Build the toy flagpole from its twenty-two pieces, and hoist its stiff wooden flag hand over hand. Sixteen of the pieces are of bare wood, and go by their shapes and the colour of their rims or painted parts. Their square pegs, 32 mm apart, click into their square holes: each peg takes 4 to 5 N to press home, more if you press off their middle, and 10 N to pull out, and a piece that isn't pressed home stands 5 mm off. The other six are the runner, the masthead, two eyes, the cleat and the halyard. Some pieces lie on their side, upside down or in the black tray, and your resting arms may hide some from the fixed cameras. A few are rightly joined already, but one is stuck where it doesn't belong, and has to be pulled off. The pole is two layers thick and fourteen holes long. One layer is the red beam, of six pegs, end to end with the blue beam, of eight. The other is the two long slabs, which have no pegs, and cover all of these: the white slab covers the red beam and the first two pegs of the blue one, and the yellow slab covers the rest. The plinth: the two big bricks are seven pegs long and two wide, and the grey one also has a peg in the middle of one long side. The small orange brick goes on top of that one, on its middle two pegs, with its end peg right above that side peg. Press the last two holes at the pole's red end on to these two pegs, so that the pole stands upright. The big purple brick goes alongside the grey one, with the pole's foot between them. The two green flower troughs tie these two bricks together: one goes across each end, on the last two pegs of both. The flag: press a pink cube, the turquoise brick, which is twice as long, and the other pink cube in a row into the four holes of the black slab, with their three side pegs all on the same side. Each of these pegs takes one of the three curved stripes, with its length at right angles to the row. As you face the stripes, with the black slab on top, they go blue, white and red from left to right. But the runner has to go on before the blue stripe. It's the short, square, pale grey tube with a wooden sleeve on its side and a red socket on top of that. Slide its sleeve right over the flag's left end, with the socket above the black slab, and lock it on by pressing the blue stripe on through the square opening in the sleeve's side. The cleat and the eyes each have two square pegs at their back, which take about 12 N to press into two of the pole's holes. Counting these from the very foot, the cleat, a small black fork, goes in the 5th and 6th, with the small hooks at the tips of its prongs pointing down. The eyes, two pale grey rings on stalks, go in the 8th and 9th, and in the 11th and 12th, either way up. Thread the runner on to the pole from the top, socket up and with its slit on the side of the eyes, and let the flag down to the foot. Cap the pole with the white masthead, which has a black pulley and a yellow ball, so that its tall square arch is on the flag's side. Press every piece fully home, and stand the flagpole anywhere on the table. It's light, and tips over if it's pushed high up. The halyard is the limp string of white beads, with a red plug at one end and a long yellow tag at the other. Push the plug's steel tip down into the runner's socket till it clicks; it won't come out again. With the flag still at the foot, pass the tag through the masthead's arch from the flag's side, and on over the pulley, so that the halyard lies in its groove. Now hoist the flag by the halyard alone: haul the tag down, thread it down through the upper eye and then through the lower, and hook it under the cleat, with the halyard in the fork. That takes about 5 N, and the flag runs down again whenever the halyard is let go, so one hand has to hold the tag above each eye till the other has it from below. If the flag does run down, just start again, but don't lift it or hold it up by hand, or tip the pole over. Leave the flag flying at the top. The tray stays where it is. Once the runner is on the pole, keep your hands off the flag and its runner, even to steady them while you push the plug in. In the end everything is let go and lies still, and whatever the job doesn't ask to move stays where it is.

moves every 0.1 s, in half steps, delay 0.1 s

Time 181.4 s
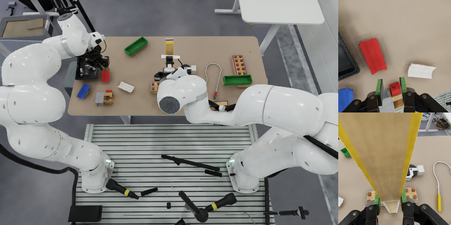C566 R499699400500558581600500500032e600625296 L406733429519598498597481487030e394625318

L451510503518486511500
L455508498517488509500
L445506509521484513500
L451508503518488511500
L454506497518488508500
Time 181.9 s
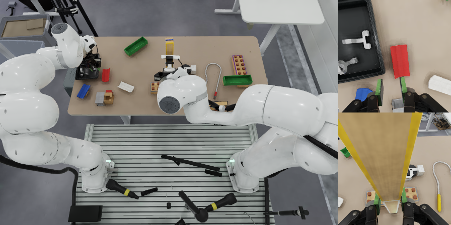C566 R499699400500558581600500500032e600625296 L391736431508598518600493499030e391624311

L445504509524482509500
L453508502519488510500
L461508497516490507500
L463500508517488506500
L450506506520488507500
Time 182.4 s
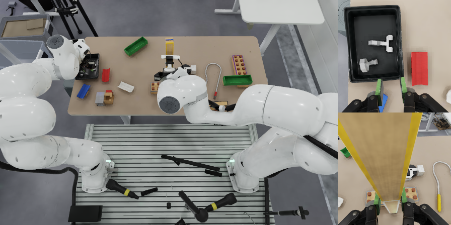C566 R499699400500558581600500500032e600625296 L380737432498594534599498511030e390624306

L476506498512494505500
L484500500509494504500
L480498502509494504500
L473502502511494503500
L482504501508496502500
